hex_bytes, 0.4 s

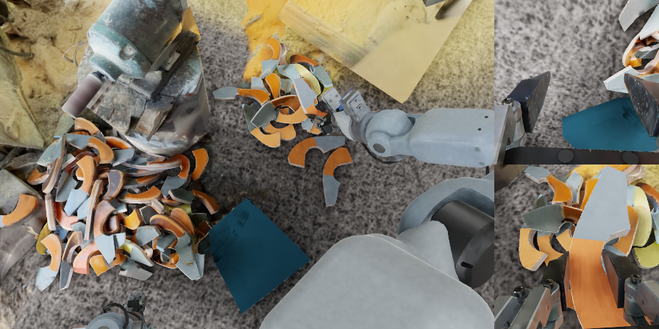R 168 1297 517, -44 77 47, 73 1 68, 30. L -226 1254 13, 2 99 15, -12 -15 98, 65. Camera 1448, 0 96 28, 100 0 0

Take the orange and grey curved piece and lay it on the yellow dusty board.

85AAAF8786E480995DFFF8008008008008008005C9
